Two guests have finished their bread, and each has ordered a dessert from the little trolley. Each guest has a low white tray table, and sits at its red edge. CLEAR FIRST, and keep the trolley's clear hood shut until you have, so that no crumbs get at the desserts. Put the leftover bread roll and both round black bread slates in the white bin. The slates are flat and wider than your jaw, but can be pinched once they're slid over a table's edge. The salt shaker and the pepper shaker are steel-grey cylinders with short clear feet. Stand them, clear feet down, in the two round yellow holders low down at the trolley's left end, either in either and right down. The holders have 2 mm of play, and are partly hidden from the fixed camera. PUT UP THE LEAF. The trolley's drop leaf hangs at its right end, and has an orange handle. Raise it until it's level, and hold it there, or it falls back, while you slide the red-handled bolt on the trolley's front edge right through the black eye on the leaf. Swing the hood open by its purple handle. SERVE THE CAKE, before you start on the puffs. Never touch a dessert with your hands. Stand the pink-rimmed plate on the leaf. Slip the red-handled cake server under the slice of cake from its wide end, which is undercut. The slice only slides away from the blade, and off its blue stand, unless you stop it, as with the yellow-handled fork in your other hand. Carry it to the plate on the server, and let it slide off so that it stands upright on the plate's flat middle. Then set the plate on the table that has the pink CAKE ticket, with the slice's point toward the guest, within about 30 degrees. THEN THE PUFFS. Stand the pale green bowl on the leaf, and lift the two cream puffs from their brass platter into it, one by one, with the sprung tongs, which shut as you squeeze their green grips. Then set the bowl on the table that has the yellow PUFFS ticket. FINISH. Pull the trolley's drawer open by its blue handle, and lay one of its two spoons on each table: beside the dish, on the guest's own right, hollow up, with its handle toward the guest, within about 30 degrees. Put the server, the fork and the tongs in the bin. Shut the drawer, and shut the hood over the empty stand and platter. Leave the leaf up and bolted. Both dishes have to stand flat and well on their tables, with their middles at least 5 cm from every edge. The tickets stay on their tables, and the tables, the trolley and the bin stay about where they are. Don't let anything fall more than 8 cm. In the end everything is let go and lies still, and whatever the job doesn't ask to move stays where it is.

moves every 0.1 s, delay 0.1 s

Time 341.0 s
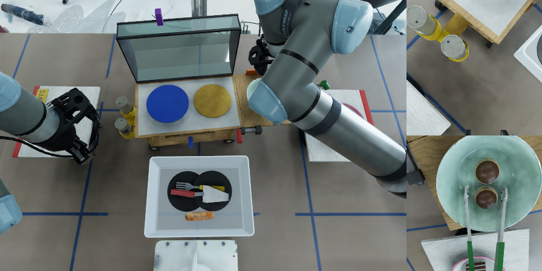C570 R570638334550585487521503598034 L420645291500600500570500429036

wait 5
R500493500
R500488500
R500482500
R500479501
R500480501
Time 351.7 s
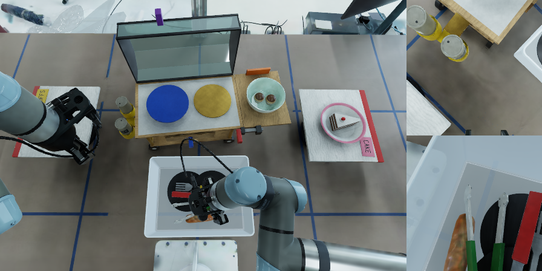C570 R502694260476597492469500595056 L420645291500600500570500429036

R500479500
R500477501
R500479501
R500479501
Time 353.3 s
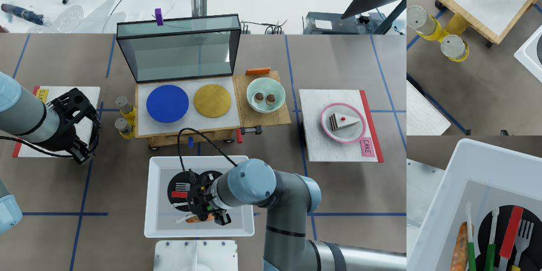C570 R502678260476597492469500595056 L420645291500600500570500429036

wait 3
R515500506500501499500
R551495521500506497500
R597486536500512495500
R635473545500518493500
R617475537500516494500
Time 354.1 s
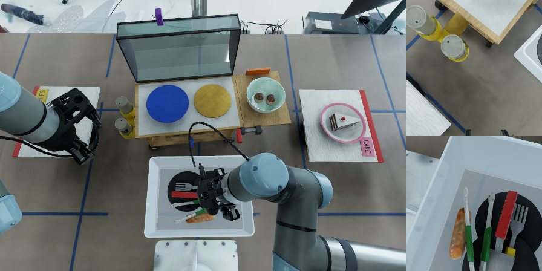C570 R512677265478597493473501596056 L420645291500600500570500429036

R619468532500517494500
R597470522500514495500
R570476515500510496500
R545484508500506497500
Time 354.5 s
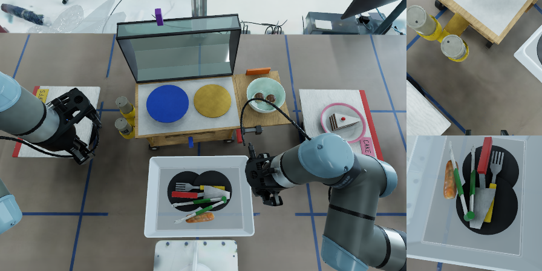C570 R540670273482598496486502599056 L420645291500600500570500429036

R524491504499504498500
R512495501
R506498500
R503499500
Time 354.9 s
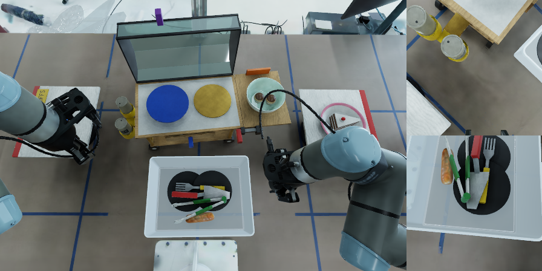C570 R548667275484599496491503600056 L420645291500600500570500429036

hold
hold
hold
hold
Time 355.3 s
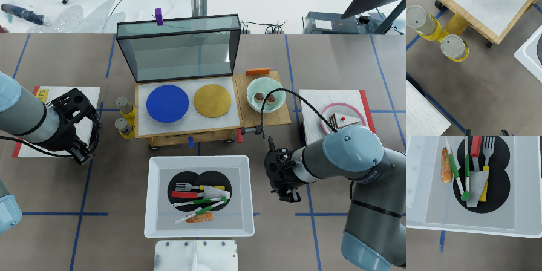C570 R549667275484599496491503600056 L420645291500600500570500429036

hold
R509500506500503499500
R536497520500511497500
R576492538500524493500
R617484552499538490500
R603485544499534491500
R626477544499543490500
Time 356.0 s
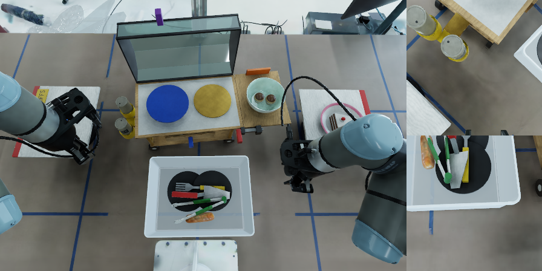C570 R568665284489599498512503599056 L420645291500600500570500429036

R595482529499533493500
R613475526499541492500
R621470519499545493500
R598475513500537494500
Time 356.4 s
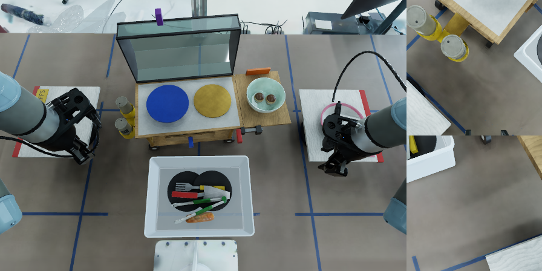C570 R591661291495600499539502592056 L420645291500600500570500429036

R594474507500537495500
R573478502500529497500
R551484500500521498500
R532490499500513499500
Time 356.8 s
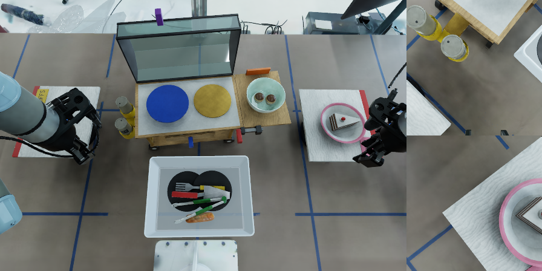C570 R614655294500600500565500576056 L420645291500600500570500429036

R517494499500507500500
R508497499500504500500
R504499500
hold
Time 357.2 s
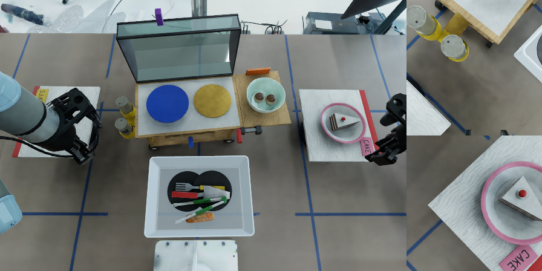C570 R620653293500600500571500570056 L420645291500600500570500429036

hold
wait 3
L506502505500502500500
L523507517501507500500
L547512535503514500500
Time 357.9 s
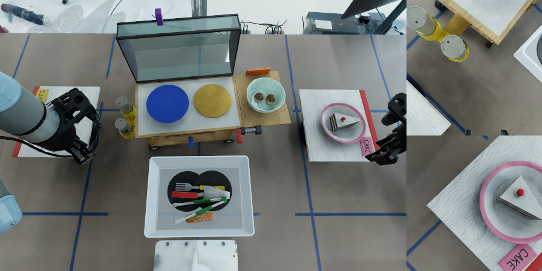C570 R620653294500600500572500569056 L420645292500600500570500428036

L575516553505521501500
L601515566506527501500
L586511554505522501500
L597505556506524501500
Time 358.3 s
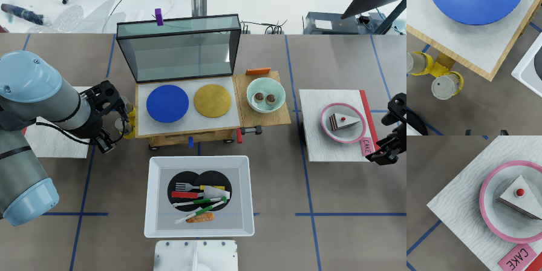C570 R620653294500600500572500569056 L435649303500600504558503419036

L600498553506524502500
L599493550506524502500
L585491540505520502500
L560492527503514501500
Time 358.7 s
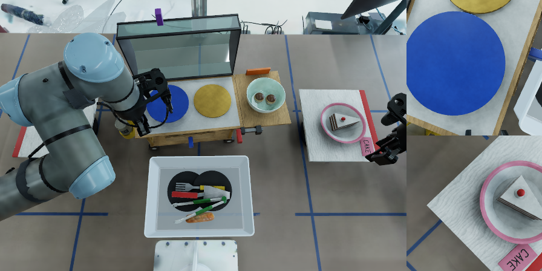C570 R620653294500600500572500569056 L458649315500600509541508409036

L537494515502508501500
L520497507501504500500
L510499503
L504500501
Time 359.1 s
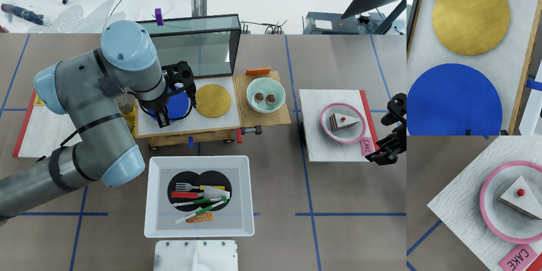C570 R620653294500600500572500569056 L469647321500599511533510406036

L502500500
hold
hold
hold
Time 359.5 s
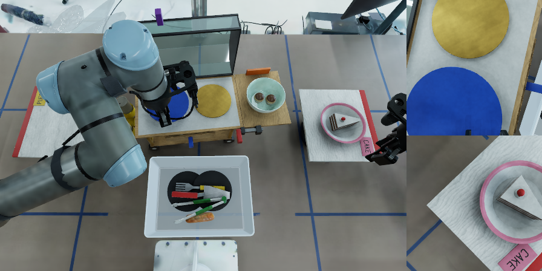C570 R620653294500600500572500569056 L470647321500599511532510406036

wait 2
L508501502500502501500
L530502507501506501500
L563503512503512502500
L600502516504519502500
L633497516506525502500
L612495511505521502500
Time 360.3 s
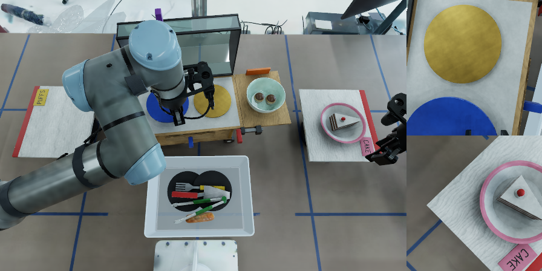C570 R620653294500600500572500569056 L483648323500599513524512404036

L627488506506523502500
L632480500506524502500
L606482498505519502500
L608476493505520502500
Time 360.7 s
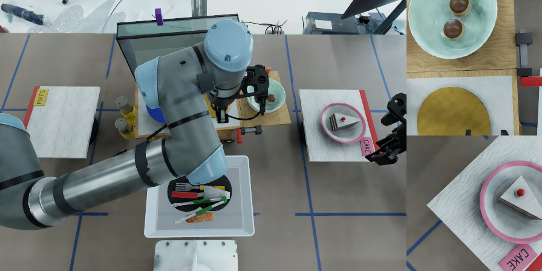C570 R620653294500600500572500569056 L514646325501598517504517402036

L598474490505518502500
L581476490504516502500
L558482492503511501500
L535488495502507501500
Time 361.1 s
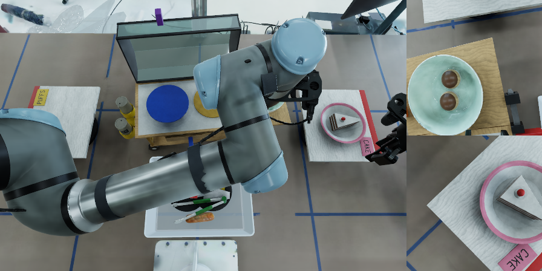C570 R620653294500600500572500569056 L537641323503598521489521403036

L519493497501504500500
L509496499
L504498500
L502499500
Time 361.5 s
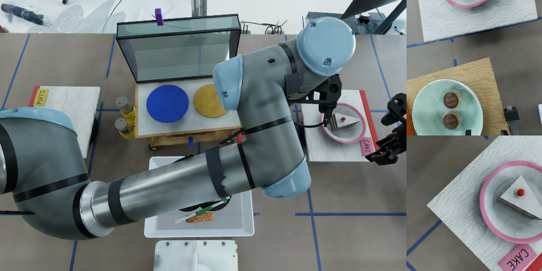C570 R620653294500600500572500569056 L543639322503598522485522404036

hold
hold
hold
hold
L500506501500499500486
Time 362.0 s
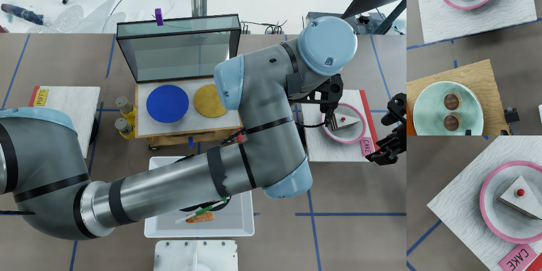C570 R620653294500600500572500569056 L544638322504597522484522404036

L500512503500499500486
L500518504500499500486
L500522505
L500524505
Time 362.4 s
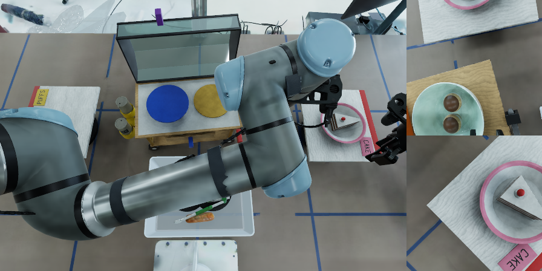C570 R620653294500600500572500569056 L544640323504597522485522404024

L499526506
L499526506
L499527506
L499527506
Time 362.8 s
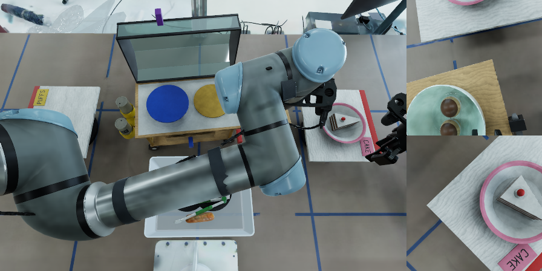C570 R620653294500600500572500569056 L545645324504597522485522404022

L499527505
L499521504
L498515503
L498510502500500501478
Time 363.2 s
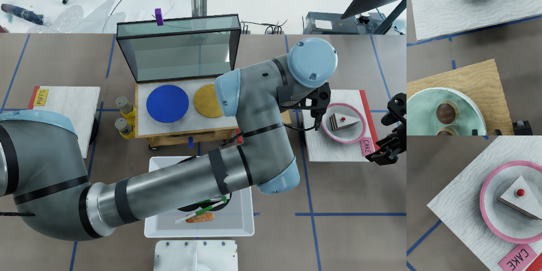C570 R620653294500600500572500569056 L545651325504597522485522404022

L498506501500500501478
L498504501500500501478
L498503500
L499502500500500500491
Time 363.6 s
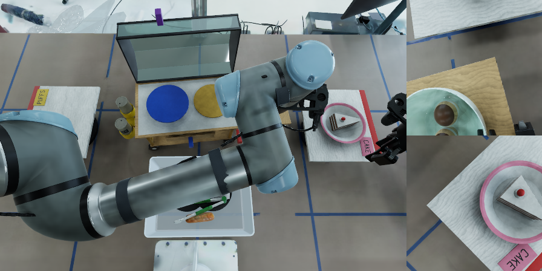C570 R620653294500600500572500569056 L545653325503597522485522404007

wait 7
L499495499
L499489499
L499483499
L499478500
